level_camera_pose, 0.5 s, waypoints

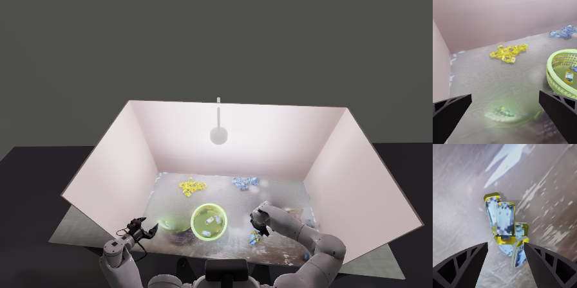R 214 1237 420, 0 100 -1, 56 0 -83, 42. L -395 1093 421, 32 56 76, 92 3 -40, 90. Camera 1322, -2 73 68, 100 2 0
R554809355500600499556500417042 L401773355532556576592503460090

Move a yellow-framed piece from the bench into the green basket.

R559815359474595480555497417041
